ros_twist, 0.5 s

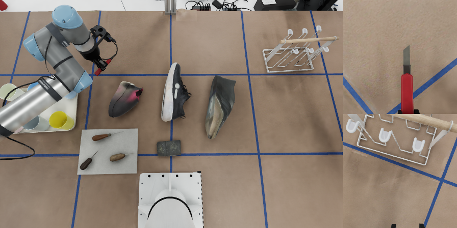R 503 -711 228, 1 3 -100, 33 -94 -2, 34. L 608 321 71, 0 0 -100, -63 -78 0, 19. Camera 150 0 859, 27 -1 -96, -1 -100 1

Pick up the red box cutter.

right_twist: {linear: {x: 0.000, y: 0.000, z: 0.000}, angular: {x: 0.00, y: 0.00, z: 0.00}}
right_gripper: {position: 0.034}
left_twist: {linear: {x: -0.020, y: -0.167, z: 0.045}, angular: {x: -0.16, y: -0.03, z: 0.13}}
left_gripper: {position: 0.000}
